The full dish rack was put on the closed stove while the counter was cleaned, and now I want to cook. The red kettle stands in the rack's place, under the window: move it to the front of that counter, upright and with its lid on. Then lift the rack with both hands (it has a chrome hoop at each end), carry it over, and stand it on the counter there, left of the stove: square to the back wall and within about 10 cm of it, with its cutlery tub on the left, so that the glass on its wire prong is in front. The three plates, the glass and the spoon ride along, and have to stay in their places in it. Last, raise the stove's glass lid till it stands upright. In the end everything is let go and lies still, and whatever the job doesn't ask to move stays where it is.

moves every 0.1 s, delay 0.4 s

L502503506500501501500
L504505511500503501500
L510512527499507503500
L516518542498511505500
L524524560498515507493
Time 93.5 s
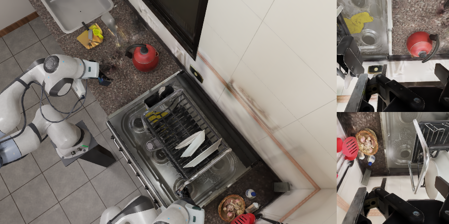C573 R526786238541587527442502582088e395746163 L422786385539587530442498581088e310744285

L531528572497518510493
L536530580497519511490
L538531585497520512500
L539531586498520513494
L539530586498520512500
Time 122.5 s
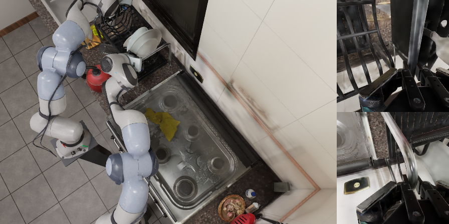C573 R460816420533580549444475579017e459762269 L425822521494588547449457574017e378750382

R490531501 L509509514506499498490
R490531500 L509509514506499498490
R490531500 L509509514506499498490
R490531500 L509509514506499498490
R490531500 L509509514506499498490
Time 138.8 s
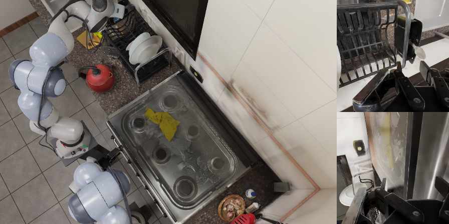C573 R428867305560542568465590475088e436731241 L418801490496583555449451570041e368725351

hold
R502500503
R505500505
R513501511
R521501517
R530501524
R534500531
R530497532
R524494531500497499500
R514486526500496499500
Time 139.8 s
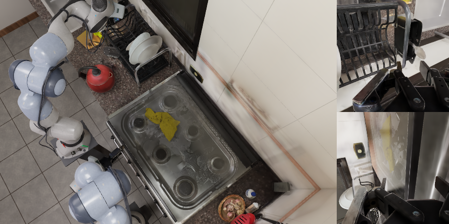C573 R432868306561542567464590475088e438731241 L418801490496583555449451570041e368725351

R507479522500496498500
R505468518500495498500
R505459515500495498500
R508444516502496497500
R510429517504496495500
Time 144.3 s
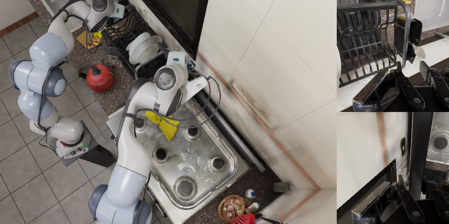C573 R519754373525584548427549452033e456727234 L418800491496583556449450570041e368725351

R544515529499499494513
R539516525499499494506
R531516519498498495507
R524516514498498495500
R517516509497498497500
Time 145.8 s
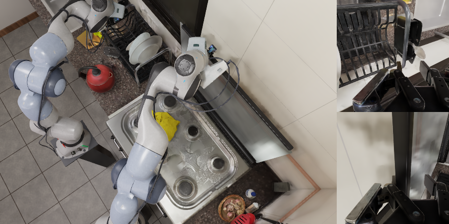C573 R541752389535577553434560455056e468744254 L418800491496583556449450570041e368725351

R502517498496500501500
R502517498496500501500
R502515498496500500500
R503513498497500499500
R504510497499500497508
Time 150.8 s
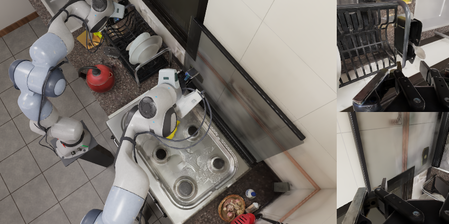C573 R521748360547566559445574461088e451720212 L418800491496583555449451570041e368725351

hold
hold
hold
hold
hold
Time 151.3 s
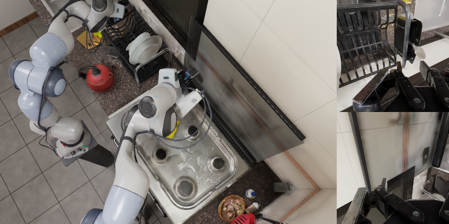C573 R521747361547566559446574461088e451720212 L418800491496583555449451570041e368725351

hold
hold
hold
hold
hold
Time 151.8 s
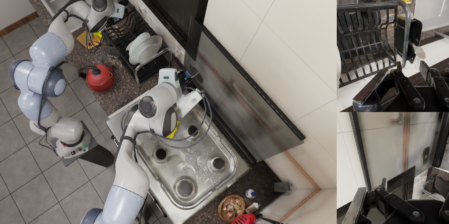C573 R521747361547566559446574461088e451720212 L418800491496583555449451570041e368725351

hold
hold
hold
hold
hold
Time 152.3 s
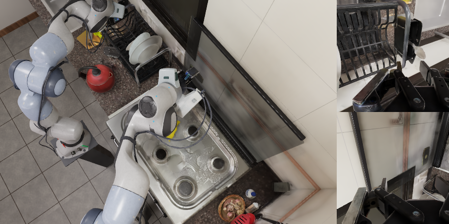C573 R521747361547566559446574461088e451720212 L418800491496583555449451570041e368725351

done
